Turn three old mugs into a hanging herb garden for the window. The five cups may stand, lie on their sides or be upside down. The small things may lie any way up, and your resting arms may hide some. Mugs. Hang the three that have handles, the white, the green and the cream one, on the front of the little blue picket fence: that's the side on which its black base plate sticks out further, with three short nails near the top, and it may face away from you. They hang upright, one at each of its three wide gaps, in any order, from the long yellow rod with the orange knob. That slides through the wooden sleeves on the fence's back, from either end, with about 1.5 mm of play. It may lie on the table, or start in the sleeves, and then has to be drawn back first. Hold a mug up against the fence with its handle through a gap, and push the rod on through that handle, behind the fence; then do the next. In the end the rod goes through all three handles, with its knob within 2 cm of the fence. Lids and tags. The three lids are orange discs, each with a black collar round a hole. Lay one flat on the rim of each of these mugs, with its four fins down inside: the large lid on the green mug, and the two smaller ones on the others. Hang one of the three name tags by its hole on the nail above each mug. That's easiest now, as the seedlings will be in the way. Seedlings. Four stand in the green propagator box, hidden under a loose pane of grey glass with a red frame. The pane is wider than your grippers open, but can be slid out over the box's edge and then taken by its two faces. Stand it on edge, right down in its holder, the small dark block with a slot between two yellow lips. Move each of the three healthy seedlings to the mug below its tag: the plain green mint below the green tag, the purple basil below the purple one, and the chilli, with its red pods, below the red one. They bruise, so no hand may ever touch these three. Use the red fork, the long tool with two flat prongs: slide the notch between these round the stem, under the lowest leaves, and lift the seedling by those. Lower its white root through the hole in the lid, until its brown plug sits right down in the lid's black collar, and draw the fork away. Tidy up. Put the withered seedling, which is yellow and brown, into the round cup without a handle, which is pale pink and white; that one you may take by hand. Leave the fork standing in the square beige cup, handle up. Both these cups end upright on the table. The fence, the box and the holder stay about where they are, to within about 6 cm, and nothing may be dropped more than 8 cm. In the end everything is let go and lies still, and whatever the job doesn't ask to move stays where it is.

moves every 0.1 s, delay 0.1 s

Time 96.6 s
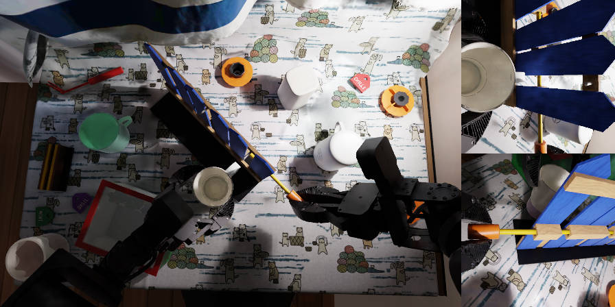C582 R533649246437577510564544563020e600572171 L492650255554567551569500427081e419565159

R504501496
R503501497
R502501498
R502502498
R502502498
R502502498
R502502498
R502502498
R502501498
R502501498
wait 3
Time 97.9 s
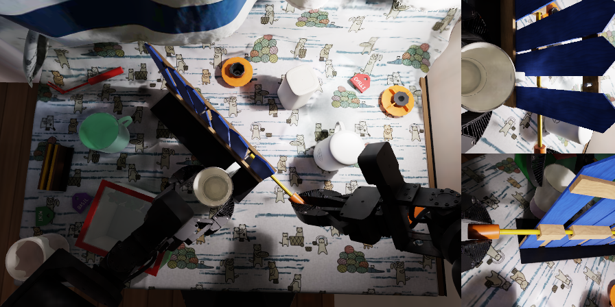C582 R534649245438578509564544563020e600570170 L492650255554567551569500427081e419565159

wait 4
L502498501
L503495501
L505493501
L505493501
L505493500
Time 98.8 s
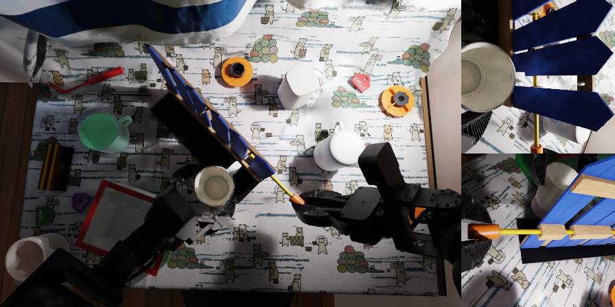C582 R534649245438578509564544563020e600570170 L493648255554567551569500427081e419565159

L505493501500499500490
L506493501
L506493501
L505493501
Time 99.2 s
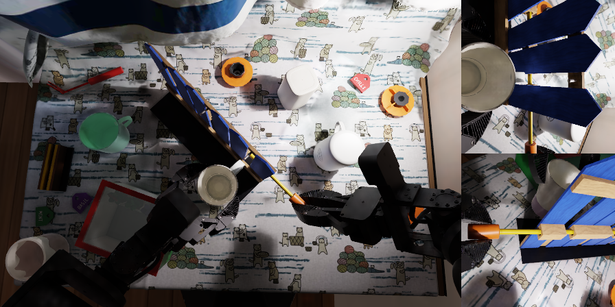C582 R534649245438578509564544563020e600570170 L495646255553568551569500428081e420565159

L505493501
L504494500500499499490
L505497502
L506499504
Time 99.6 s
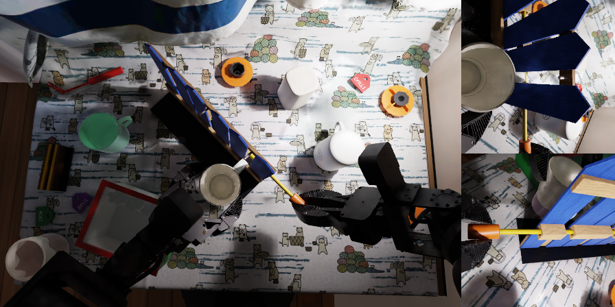C582 R534649245438578509564544563020e600570170 L497644256554567551569499428081e421565159

L506499506
L505499506
L506500506
L506500505
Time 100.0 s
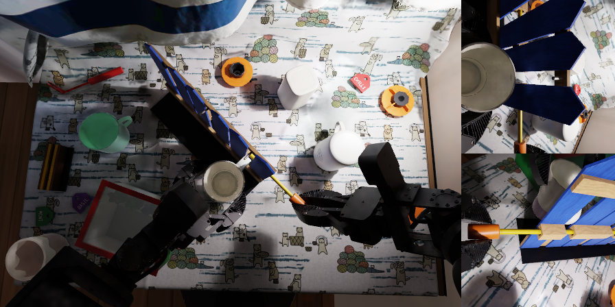C582 R534649245438578509564544563020e600570170 L498644258553567551570499428081e422567159

L503500502
hold
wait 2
R502500498501500499500
R504500496502500498500
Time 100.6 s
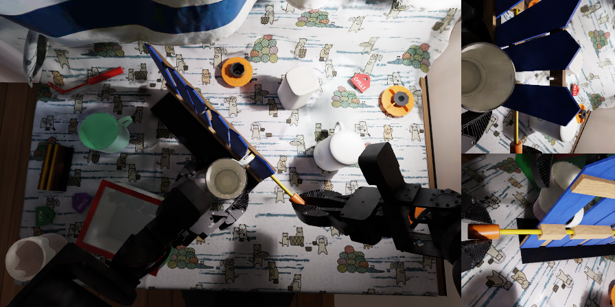C582 R535649245439578510565543563020e601570169 L499644258554567551570499428081e423567160

R505500495502500498500
R505499495502500498500
R505499495503500497500
R505499494503500497500
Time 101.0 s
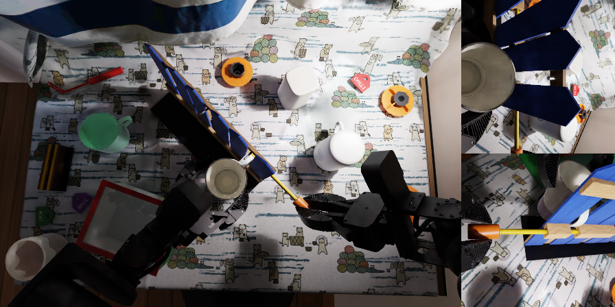C582 R537649243441580512566538565020e601567166 L499644258554567551570499428081e423567160

R505500494503500497500
R505500494503500498500
R505499494502500498500
R505499494502500497500
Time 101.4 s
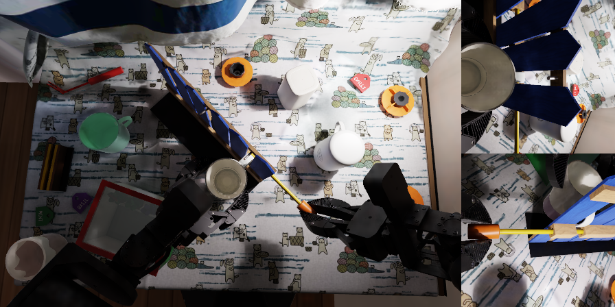C582 R539649241444582516567533566020e602563162 L499644258554567551570499428081e423568160

R505499495503500497500
R505500494502500498500
R505500494502500498500
R505499495503500497500
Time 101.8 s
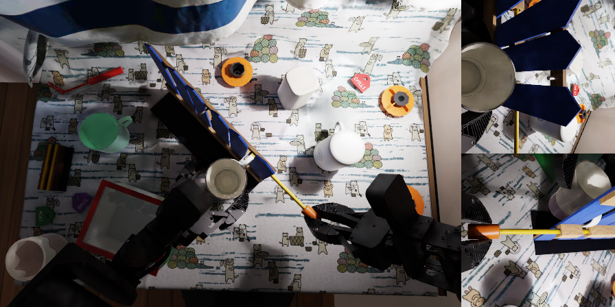C582 R541649239447583519569529567020e602559159 L499644258554567551570499428081e423568160

R505499494502500497500
R505500494502500498500
R505500495502500498500
R506500493502500497500
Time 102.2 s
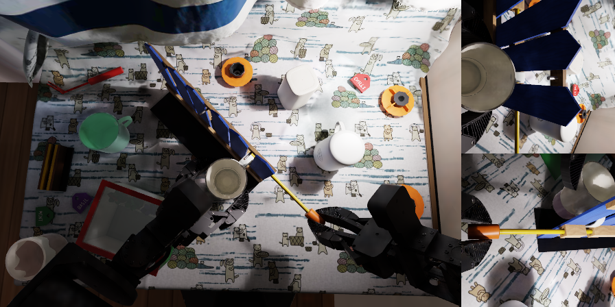C582 R543649237450584520569525567020e602556157 L499644258554567551570499428081e423568160

R500500500500500500500
R500500500500500500500
R500499505
R499499500
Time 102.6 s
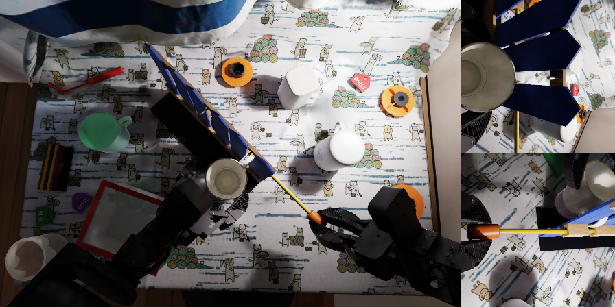C582 R543649237451584522570523568020e602555156 L499644258554567551570499428081e423568160

R498499500
R498499500
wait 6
Re487503493
Re474506487
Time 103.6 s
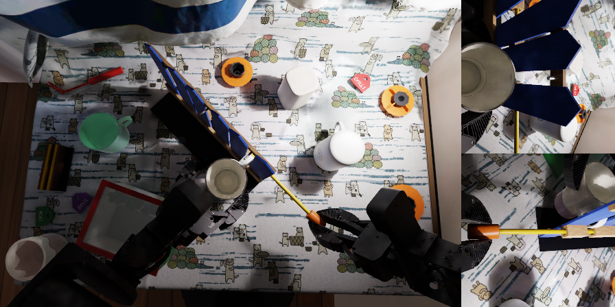C582 R543649237451584522570522568020e601555155 L499644258554567551570499428081e423568160

Re467507485
Re466506486
hold
hold
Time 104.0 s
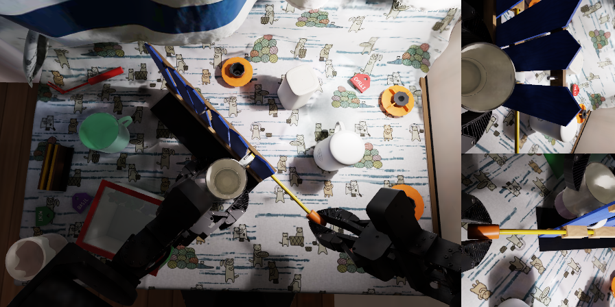C582 R543649237451584522570522568020e590557150 L499644258554567551570499428081e423568160

hold
hold
R503500498501500498500
R505500496503500497500
R505500494504500496500
